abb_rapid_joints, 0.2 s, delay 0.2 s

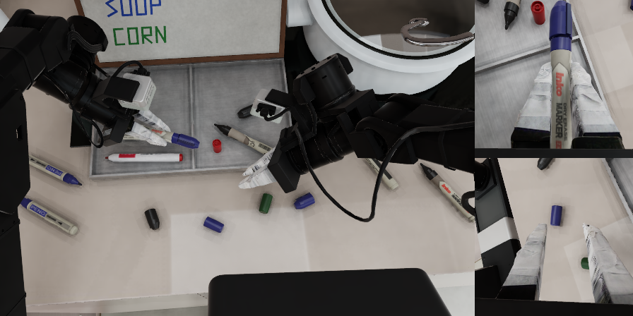R joints 36 117 -79 17 42 -7, 288 17 99, -14 78 -60, 75 -32 -58, 35. L joints -9 134 -113 71 -47 102, 369 153 80, -22 -71 -67, -96 29 0, 16. Camera 99 39 684, 35 -1 -94, -3 -100 0
T_ROB_R: MoveAbsJ [36.4,117.4,-78.5,16.9,41.6,-6.6], vmax, fine, tool0;
T_ROB_R: g_MoveTo 34.8;
T_ROB_L: MoveAbsJ [-8.9,134.0,-113.0,71.4,-47.3,102.2], vmax, fine, tool0;
T_ROB_L: g_MoveTo 16.3;

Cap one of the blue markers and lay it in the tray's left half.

T_ROB_R: MoveAbsJ [36.7,120.8,-91.0,36.3,36.1,-20.5], vmax, fine, tool0;
T_ROB_R: g_MoveTo 35.7;
T_ROB_L: MoveAbsJ [-3.6,137.6,-117.6,64.1,-48.4,90.8], vmax, fine, tool0;
T_ROB_L: g_MoveTo 0.0;
